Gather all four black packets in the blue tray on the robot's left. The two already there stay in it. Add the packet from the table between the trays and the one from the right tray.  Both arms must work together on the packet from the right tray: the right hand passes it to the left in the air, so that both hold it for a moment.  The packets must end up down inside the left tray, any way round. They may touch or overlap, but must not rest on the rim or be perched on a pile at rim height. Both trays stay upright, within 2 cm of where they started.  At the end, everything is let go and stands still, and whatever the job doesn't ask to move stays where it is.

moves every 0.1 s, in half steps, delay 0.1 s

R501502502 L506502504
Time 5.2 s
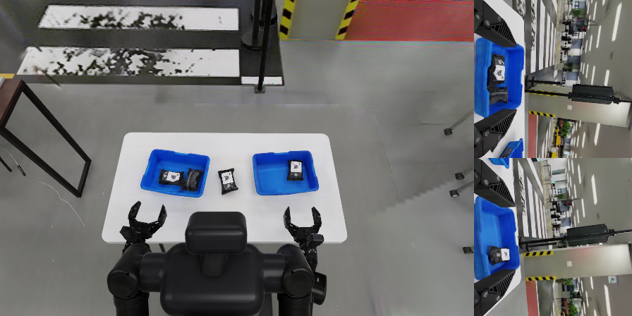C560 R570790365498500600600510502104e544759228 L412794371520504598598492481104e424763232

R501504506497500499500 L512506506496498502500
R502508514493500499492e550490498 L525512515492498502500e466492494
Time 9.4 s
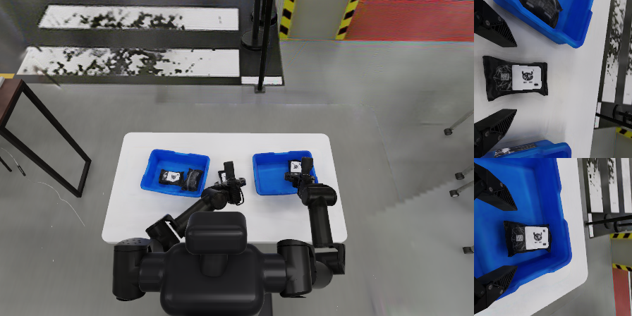C560 R581832418509576564599500487095e578769297 L492839413489580559598500519104e435772321

hold
hold
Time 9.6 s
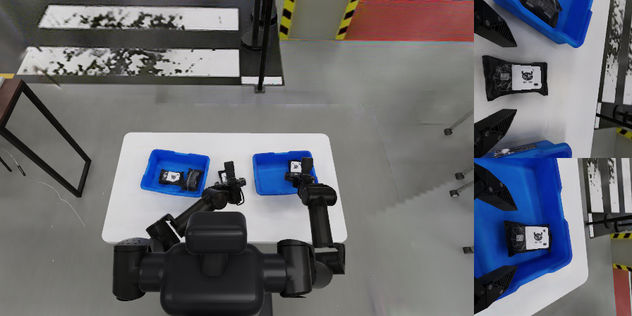C560 R581832418508576564599500487095e578769298 L492839413489580559598500519104e435771321

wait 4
R495506504498506501508 L498508505
R490514507498512501508 L496516511500502500500
R493530517500510500506 L493526517500504500500
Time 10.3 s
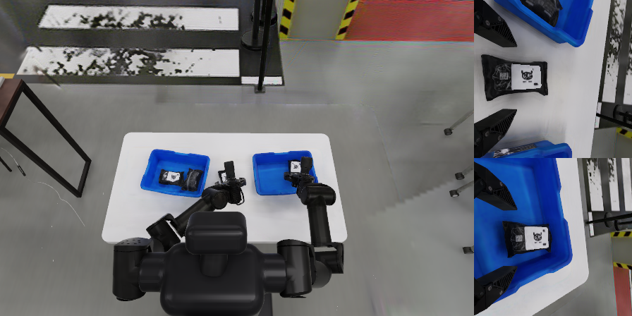C560 R581833418510577563599500484098e576770299 L492840414489580559598500519104e435771322

R500544524500506500500 L491534522500504500500e497484526
R502554528 L488536521499504503500e499480529
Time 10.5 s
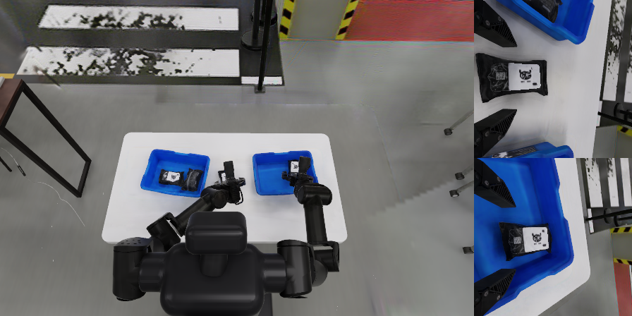C560 R581837421512576563598500481103e574771301 L492843415491580559599499517104e436770323

R504558531 L484534523500504504500
R506550526 L491528518
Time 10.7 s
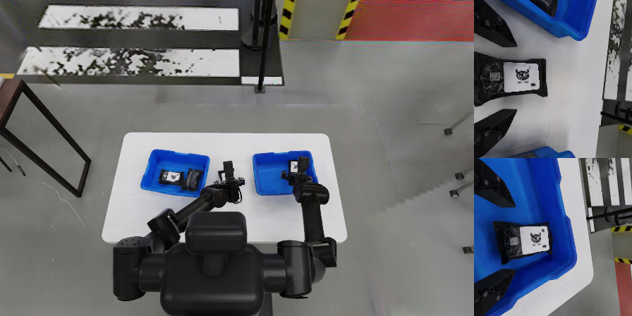C560 R581842424512576563598500480103e572771304 L491847418491580559599499516104e436768326

R503540521 L494520512
R502526513497502499460 L497512508501500502460
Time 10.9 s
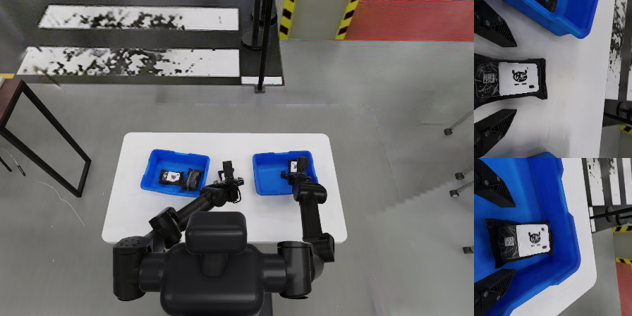C560 R581847427513576563598500480103e571770308 L490849419491580559599500515104e437767327

R501516506497502499460 L498508505501500502460
R502506504500500500460 L497504504500502500460
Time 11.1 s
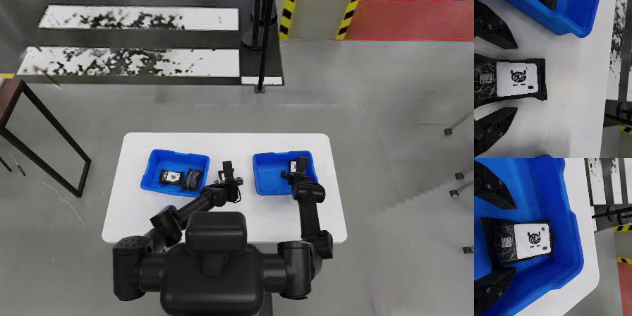C560 R581849428513577562598500480090e570770310 L490851420491580559599500516091e438766328

R500502500500500500460 L498500501500502500460
R501502497500500500460 L497502499500500500460
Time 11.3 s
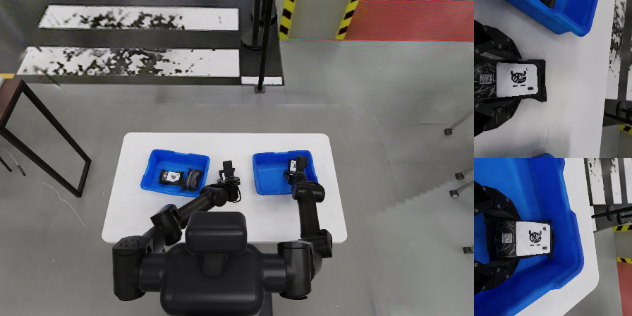C560 R581849428513577563598500480066e569769311 L490850420491580559599500515068e438766329

R501502497500500500460 L499504498500500500460
R500504496500500500460 L499504498500500500460
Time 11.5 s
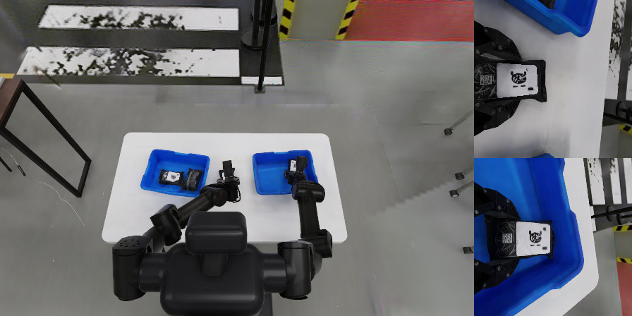C560 R581849428513577563598500480064e569769310 L490850420491580560599500515067e437766329

R500504496498500501460 L498504496498500501460
R500492496 L498492496
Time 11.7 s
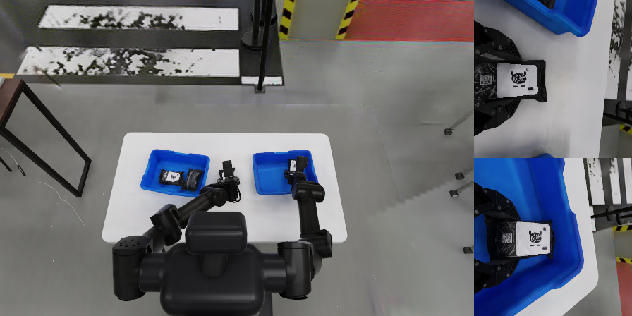C560 R581849428513577563598500480064e569769310 L490850420491580560599500515067e437766329

R501482497 L499480498
R503452501 L495450503
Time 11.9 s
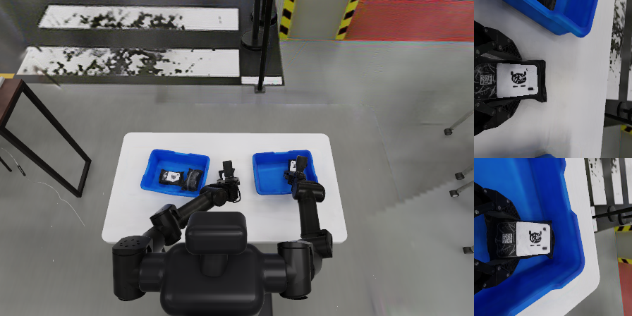C560 R581849428512577562598500480064e570769310 L490850420491580559599501515067e436766329

R504426505 L490424507
R506404508 L474408510
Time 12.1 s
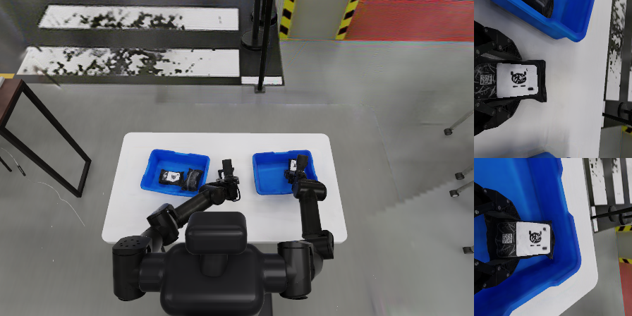C560 R581844427512578561598500480064e571769309 L489845419490581558599501515067e433766329

R503396507 L459400511
R503412507 L460416513e434486514
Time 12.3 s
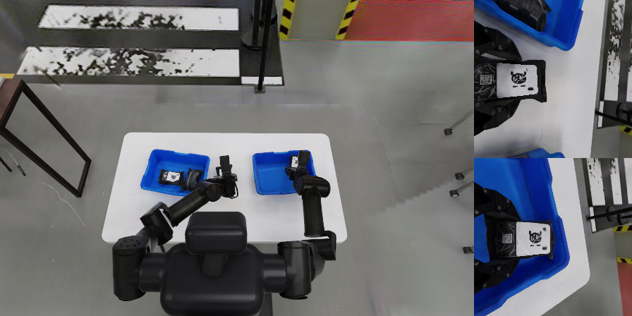C560 R581835427512578561598500480064e572768309 L485836419490581558599501515067e427766330

R503430507 L472434511e451484514
R503462505 L490464507
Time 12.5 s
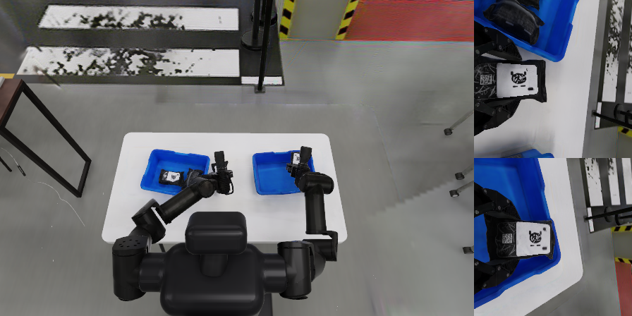C560 R581827427512578561598500480064e573768309 L481829420490581558599501515067e421765331

R503482507 L501484506
R502494504 L502492504
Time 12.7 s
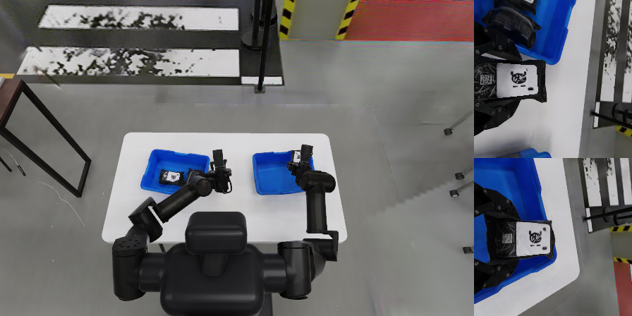C560 R581824428512578562598500480064e573768309 L480827420491581558599501515067e419764331

R504494503 L502492504
R504494503 L502494504
R502496504 L502494504
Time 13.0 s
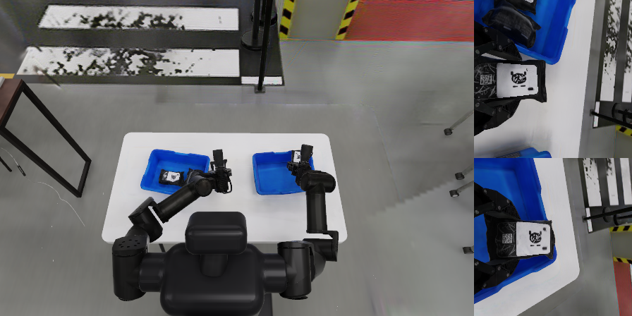C560 R581824428513577562598500480064e573768309 L480827420491581559599501515067e419764331

R501496502 L502494504
L502496504
